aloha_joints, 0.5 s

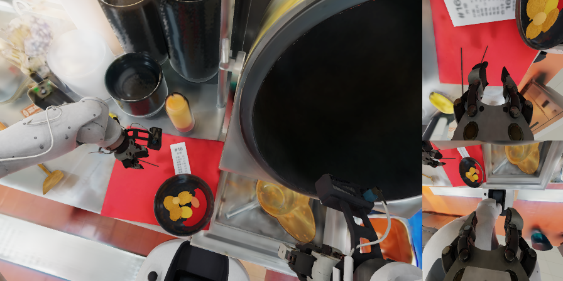R joints -69 65 118 -120 91 35 70, 243 -139 444, 9 21 -97, -1 -98 -21, 62. L joints -19 -30 38 -92 3 -43 -48, 368 294 94, -13 -31 -94, -91 -35 24, 29. Camera 256 17 872, 30 9 -95, 27 -96 0
[-0.333, -0.520, 0.655, -1.607, 0.046, -0.746, -0.835, 0.24, -1.207, 1.132, 2.052, -2.089, 1.593, 0.606, 1.215, 0.51]

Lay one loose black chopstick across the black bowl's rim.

[-0.356, -0.442, 0.752, -1.452, 1.022, -0.992, 0.065, 0.25, -1.207, 1.132, 2.052, -2.089, 1.593, 0.606, 1.215, 0.51]
